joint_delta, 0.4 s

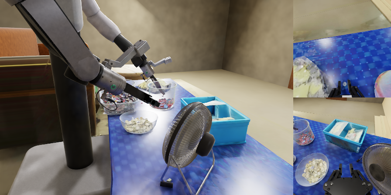R joints -46 59 -19 -92 44 -26 -4, 259 -341 173, 79 24 -56, 28 -96 -2, 22. L joints -30 13 65 -33 -55 12 11, 504 179 27, 55 -5 -83, -21 -97 -8, 20. Camera 60 -903 396, 28 90 -33, 95 -30 0

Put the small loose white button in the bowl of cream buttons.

R500500500500500500500499 L488459506586507469467500
